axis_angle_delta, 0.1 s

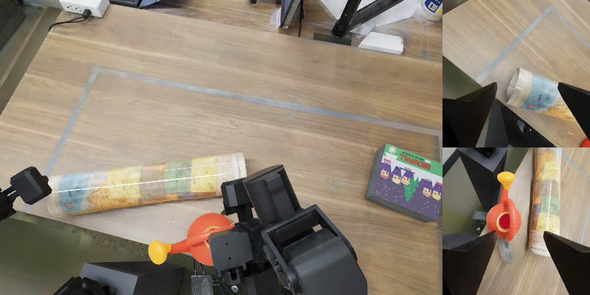R 204 -15 211, 6 49 -87, 87 41 29, 63. L 193 424 162, 54 12 -83, 59 -76 28, 86. Camera 153 -17 765, 35 9 -93, 23 -97 -1

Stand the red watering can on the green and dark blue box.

right position: -0.4 0.7 0.1; rotation: -0.27 0.06 0.96 2.2; gripper: 6.2
left position: 0.0 0.0 0.0
